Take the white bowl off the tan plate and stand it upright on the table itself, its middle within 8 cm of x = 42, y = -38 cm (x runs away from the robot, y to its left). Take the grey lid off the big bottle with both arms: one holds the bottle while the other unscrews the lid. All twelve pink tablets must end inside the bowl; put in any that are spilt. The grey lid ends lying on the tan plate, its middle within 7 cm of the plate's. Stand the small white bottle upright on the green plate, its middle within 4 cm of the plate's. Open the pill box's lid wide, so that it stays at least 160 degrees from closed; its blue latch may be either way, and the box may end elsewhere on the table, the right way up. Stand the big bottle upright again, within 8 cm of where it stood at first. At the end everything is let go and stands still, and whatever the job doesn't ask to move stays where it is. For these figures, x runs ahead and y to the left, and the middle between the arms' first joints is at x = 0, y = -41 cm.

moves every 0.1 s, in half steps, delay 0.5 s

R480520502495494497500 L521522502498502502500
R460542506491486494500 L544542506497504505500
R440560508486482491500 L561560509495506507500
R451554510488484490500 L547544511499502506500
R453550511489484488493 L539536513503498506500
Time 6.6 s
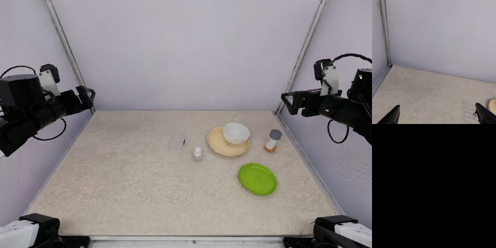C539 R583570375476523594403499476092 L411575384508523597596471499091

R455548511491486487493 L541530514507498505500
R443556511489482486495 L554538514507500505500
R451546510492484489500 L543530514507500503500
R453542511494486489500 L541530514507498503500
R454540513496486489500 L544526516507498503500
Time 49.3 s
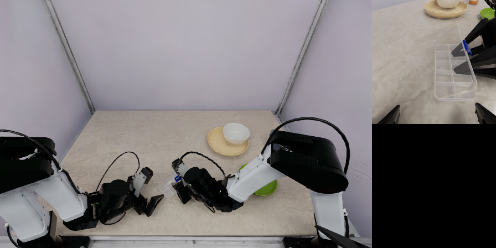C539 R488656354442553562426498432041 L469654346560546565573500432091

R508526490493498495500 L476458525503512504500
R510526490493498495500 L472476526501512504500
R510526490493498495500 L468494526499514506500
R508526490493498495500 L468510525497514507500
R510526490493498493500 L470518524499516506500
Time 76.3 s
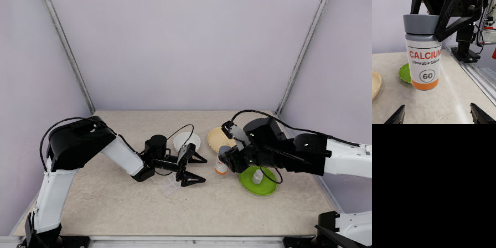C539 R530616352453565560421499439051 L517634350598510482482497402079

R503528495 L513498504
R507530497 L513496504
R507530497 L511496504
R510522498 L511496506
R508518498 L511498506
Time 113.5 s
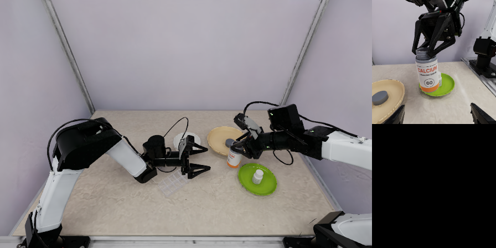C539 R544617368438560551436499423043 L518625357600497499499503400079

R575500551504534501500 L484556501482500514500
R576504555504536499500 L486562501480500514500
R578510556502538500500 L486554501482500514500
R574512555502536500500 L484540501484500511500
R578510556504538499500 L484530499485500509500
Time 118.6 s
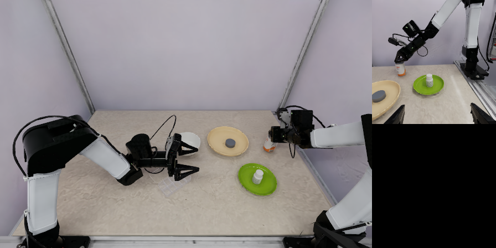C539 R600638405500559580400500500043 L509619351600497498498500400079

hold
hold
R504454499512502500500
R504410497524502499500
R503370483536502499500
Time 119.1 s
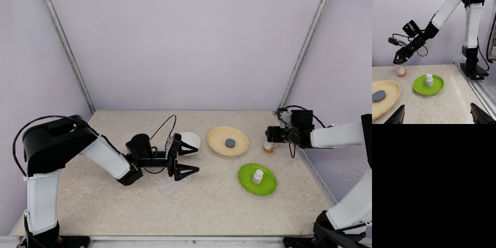C539 R600638405501559581400500501075 L509619351600497498498500400079

R503342471545500499500
R502370449538500499500
R501414441529500501500
R500458437516500501500
R498478445510500500500
R498478458510500500500
R497488474506500501500
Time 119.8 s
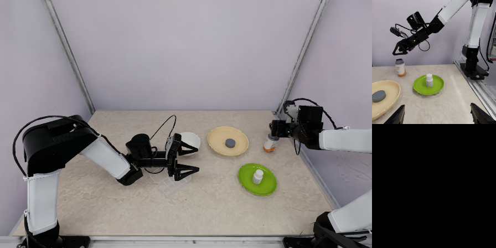C539 R601619402502543590400501502075 L509619351600497498498500400079

R498502488500500500500
R499512496496500501500
R498516500494498501500
R498522500492498502500
R498526500492498502500
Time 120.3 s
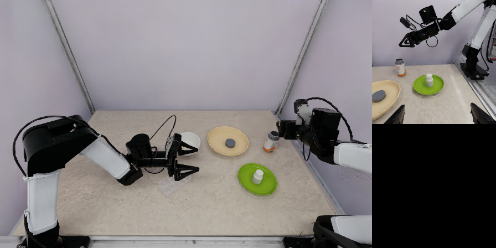C539 R601613392502536593400501502075 L509619351600497498498500400079

R498524500492500502500
R498516500
R498510498
R498506498
R498504498
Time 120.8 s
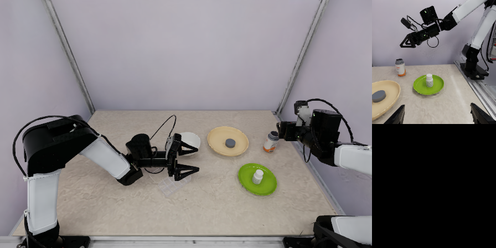C539 R601615392502538593400501502075 L509619351600497498498500400079

R498504498
R498504498
R498504498
R498504498
R498504498
R498504498
R498504498
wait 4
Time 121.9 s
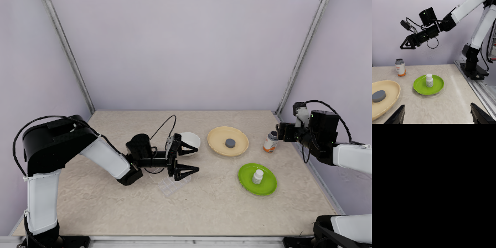C539 R601617393502540592400501502075 L509619351600497498498500400079

hold
hold
hold
hold
hold
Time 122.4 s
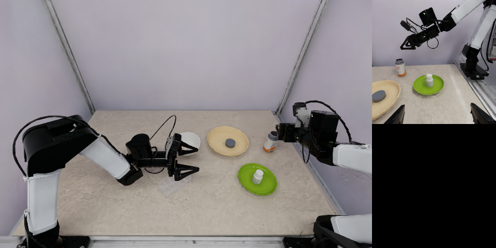C539 R601618392502540592400501502075 L509619351600497498498500400079

hold
hold
hold
hold
hold
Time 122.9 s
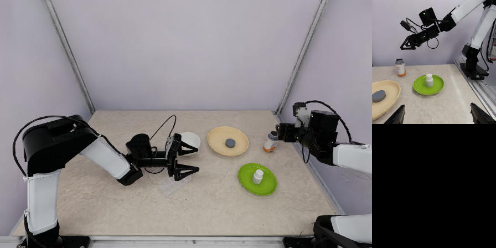C539 R601618392502540592400501502075 L509619351600497498498500400079

done
